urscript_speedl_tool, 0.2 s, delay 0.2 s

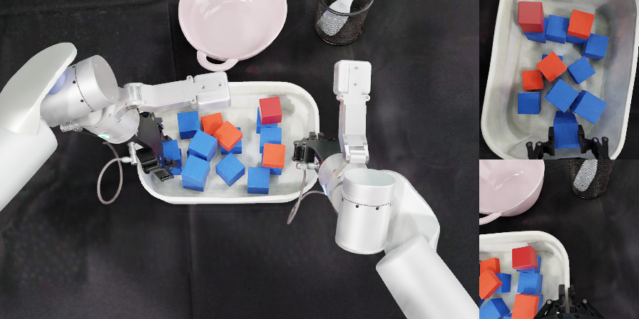R 111 1046 421, -12 76 64, 99 15 2, 4. L -106 1042 402, 33 94 8, 21 1 -98, 29. Camera 1110, 0 94 35, 100 0 0

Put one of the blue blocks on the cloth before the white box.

speedl(in_tool([0.000, 0.000, 0.000, 0.00, 0.00, 0.00]), a=5) # right
rq_move(255) # right
speedl(in_tool([0.015, 0.004, -0.034, 0.03, 0.00, 0.01]), a=5) # left
rq_move(255) # left
